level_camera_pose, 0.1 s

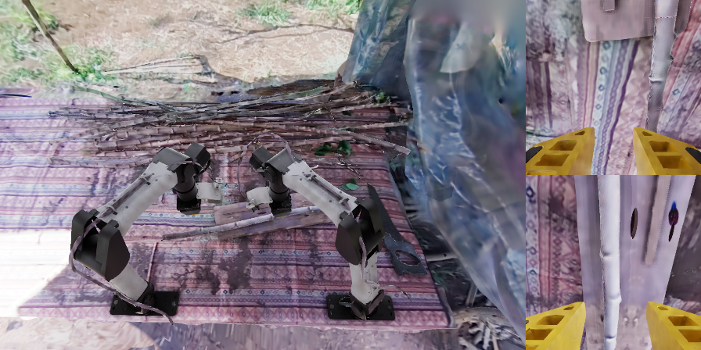R 58 839 380, 1 100 -1, -24 1 97, 43. L -208 827 374, 0 100 -1, 15 -1 -99, 26. Camera 957, 1 86 51, 100 -1 0
R515710345501600499476501597043 L448707343500600499515499401026

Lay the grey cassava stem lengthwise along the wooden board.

R515709345501600499475501597044 L448707343500600499515499401027
